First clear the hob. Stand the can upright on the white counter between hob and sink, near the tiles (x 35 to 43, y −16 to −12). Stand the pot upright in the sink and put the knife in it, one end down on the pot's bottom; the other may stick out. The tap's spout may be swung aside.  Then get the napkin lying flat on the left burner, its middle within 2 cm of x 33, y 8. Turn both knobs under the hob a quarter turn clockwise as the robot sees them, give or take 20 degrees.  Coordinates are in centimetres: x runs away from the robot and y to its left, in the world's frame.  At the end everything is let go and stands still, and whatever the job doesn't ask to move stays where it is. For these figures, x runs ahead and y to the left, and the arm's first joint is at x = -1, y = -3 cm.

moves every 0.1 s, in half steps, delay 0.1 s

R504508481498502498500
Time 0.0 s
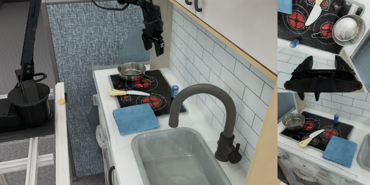C533 R514592456517598507448504585049

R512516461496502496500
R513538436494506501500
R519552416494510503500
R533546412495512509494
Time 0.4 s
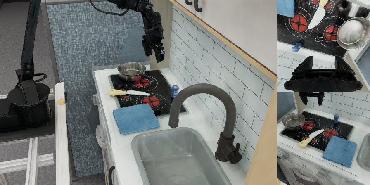C533 R515597450518598505450504586049

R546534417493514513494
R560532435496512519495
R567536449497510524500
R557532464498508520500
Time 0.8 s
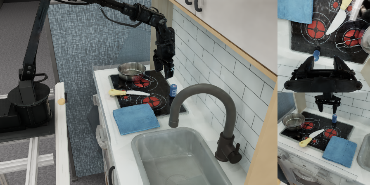C533 R522603437509600501457503590043

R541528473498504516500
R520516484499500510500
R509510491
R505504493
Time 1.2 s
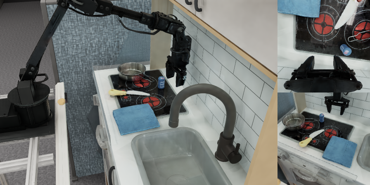C533 R528606434500600501460499592043

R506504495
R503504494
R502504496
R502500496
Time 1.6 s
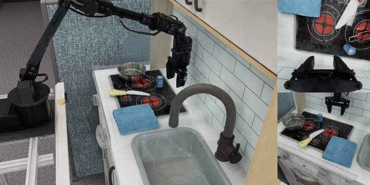C533 R529607433500600501460499591043

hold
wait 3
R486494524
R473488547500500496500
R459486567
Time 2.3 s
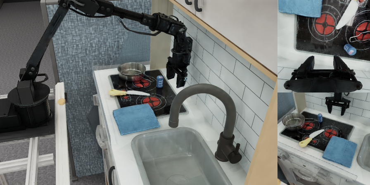C533 R528607433499600501461499592043

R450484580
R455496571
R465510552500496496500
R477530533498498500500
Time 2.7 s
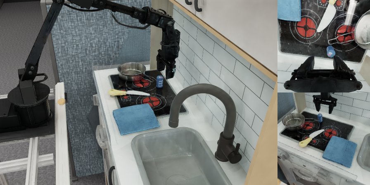C533 R521606445500600501461499592043

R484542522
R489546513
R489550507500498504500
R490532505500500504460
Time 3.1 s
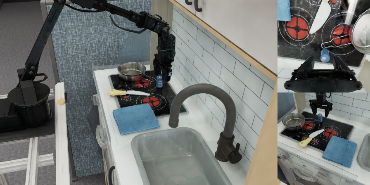C533 R520612447501600501460499592043

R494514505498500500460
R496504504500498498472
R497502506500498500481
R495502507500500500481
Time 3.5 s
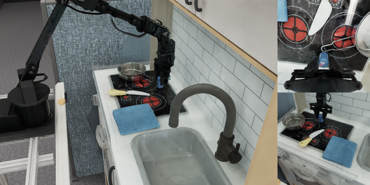C533 R519615447500600501460499592021

R497502506500500500481
R500480504500500498490
R504454504
R506446501500502496490
R504448500
R506464499
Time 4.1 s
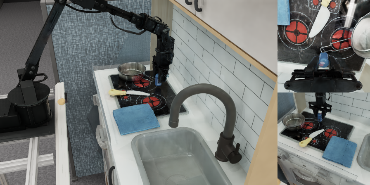C533 R518611447498600500460499592021

R506482501
R504490500
R502492500
R502492500
R502492500
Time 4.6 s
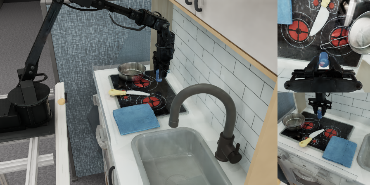C533 R518609447499600501461499592020

R502494500
R502494500
hold
hold
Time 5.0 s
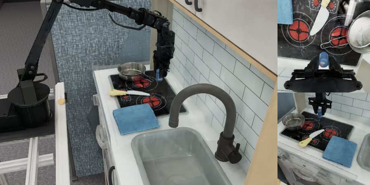C533 R518608447499600501461499592020

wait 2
R508498483500504500490
R514496464502506500490
R524492439502512500490
R532488422502518500490
R535496396502526502490
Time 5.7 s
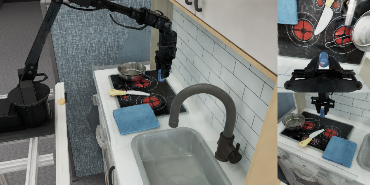C533 R520607445500600501463499593020

R538502383502528502490
R535510372502528500490
R532514370502528498490
R522520383502526500490
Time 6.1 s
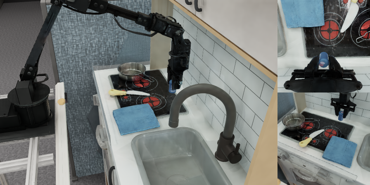C533 R527605422501600501480499598020

R517524396500522502490
R508534423500514504490
R501540448502510504490
R497546474
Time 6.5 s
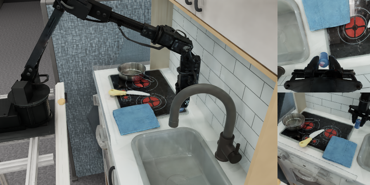C533 R530609406500600501492499600020

R495546490
R496538496
R494532499
R496522498500498504519
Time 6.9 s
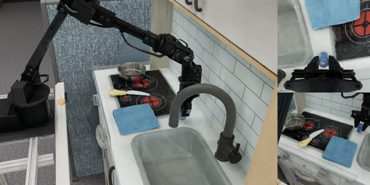C533 R531614404502600500494500600020

R498514498500498502519
R496512498502498502516
R498510498
R498508498
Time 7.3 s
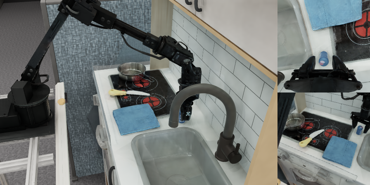C533 R531615404502600500494500600038

R498510498
R498508498
R498504500
hold
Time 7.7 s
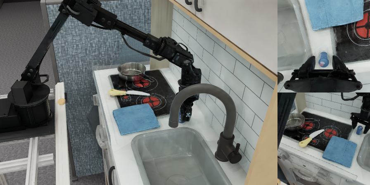C533 R531616404501600500493500600038

hold
hold
R502474496498502498500
R507444491
R506440497
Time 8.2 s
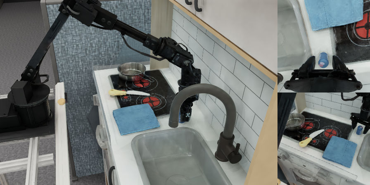C533 R531616404501600500493500600038

R503448506
R484454520497502494500
R467460532497504494500
R445454554499508492500
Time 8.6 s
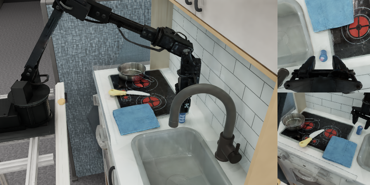C533 R528607404500600501496499600038

R432460576499512494500
R424470603500508496500
R428480618499508494500
R427490624500506496494
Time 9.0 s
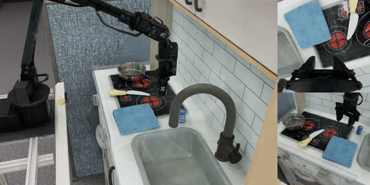C533 R515603417501600502508498600038

R429496626500504498494
R431510624498506500500
R430522620498506502500
R436524601498502502500
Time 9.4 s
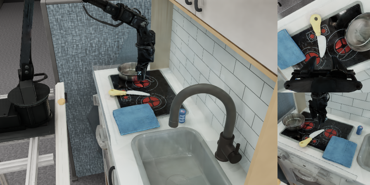C533 R502604439501600502520498598033

R447520586498500500500
R464512560
R476510541500498500500
R490502521
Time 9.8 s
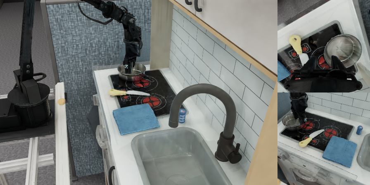C533 R493607453500600502522498598033

R497498510
R499498506
R499500506
R499500506
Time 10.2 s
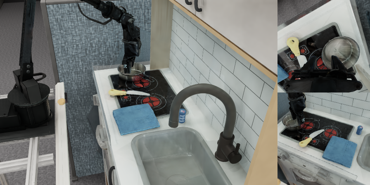C533 R493607454500600502522498598033

R498500504
hold
hold
hold
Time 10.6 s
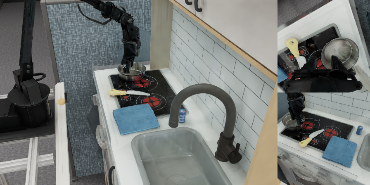C533 R492608455500600502522498598033

R496520498
R494540497498500502500
R494548497
R496548496498498502500
R496528496500498502467
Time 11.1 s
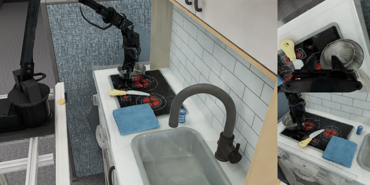C533 R493613455501600502522498598033

R496512496498500502467
R498502498498498500481
R498502500500498502495
R498502498500500502495
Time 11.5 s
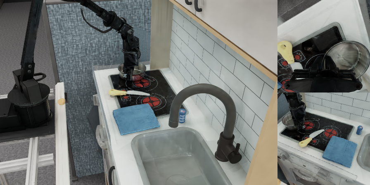C533 R492616455501600502522498598006

R498502498500500502495
R504480500500500500495
R508456501500500496495
R508448501
R508450499
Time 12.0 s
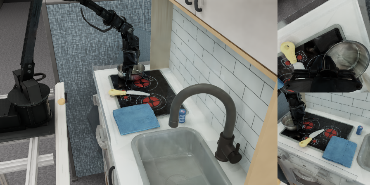C533 R491614454498600500522500598006

R508464501
R508480499
R506488497
R506488499
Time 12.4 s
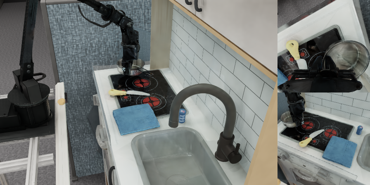C533 R491610454499600500521500598006

R506490499
R506490499
R504492500
R502496500
R502498500
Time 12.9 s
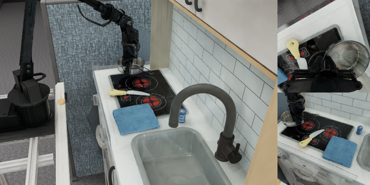C533 R492609454499600501521499598006

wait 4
R496500484500502504496
R490500467499502506496
R488492443499500508496
R492482420501500508496
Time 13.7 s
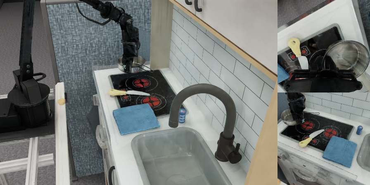C533 R492608452500600501520499598006

R493474396501502508496
R491470380501502506496
R492470370499504506496
R494470364497504508496
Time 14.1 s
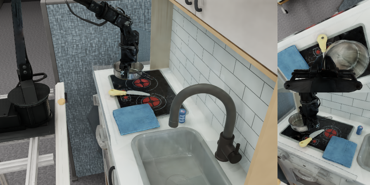C533 R490603433495600499516502599006

R498470365499504506496
R502468365498504504496
R501482361499504506496
R499498359499504510496
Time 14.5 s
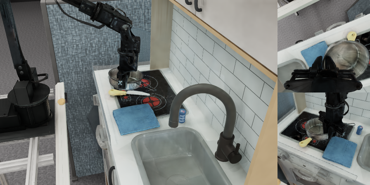C533 R490597408490600498513504599006

R503516359497502510496
R512528362497500506496
R516546370499500506496
R523556375501500506496
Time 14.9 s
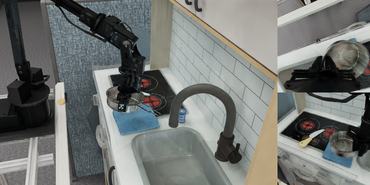C533 R491598386487599495510506599006

R539560391503506506496
R552560406505512506496
R567556429504514502496
R575554444506518497496
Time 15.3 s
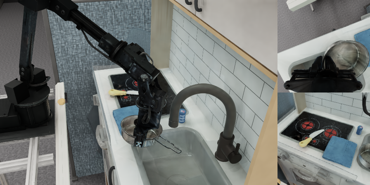C533 R502607364487599494513507599006

R574558456508510497496
R574564462507500493496
R550568477507486491496
R527566487507474489496
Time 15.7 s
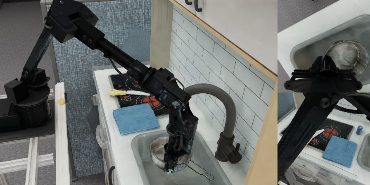C533 R518615355491600496515506599006

R508568495509470489496
R494570501511468491496
R488566503508482497496
R488560503506496501496
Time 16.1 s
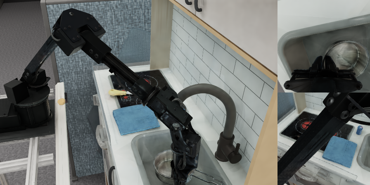C533 R522625353501600498494503600005

R494548503
R496534502
R496522500502500500520
R496514500502500500520
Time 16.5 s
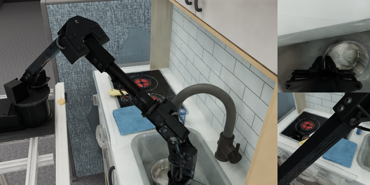C533 R521632354500600499493501600005

R496510500502500500515
R496510502
R496510502
R496510500
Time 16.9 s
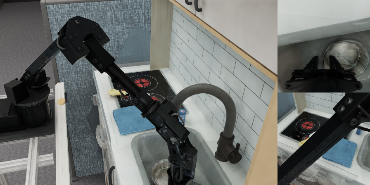C533 R522632353501600498493502600024

R496508500
R496506500
R496504502
hold
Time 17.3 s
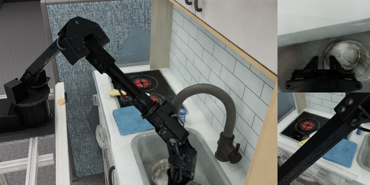C533 R521633353501600499493501600024

hold
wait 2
R500474496
R502448496498502500500
R500444498
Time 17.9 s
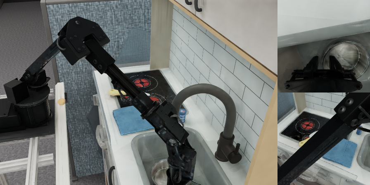C533 R521632354500600500493500600024

R498448500
R488446519500498496500
R476444539502496496500
R456438561501500494500
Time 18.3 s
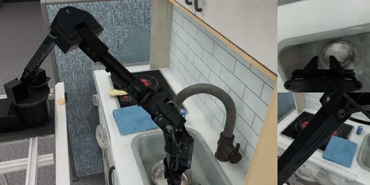C533 R518624355500600500493500600024

R442432579501502492500
R436440595499504492500
R443450611497504492500
R453464626498498496510
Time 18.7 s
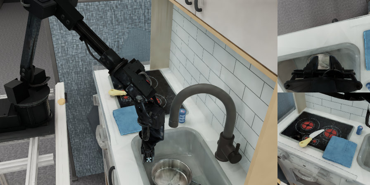C533 R504615369502600502498498600024

R461470629498496496510
R468476634498496496512
R472478638496496498508
R475484641496492500507
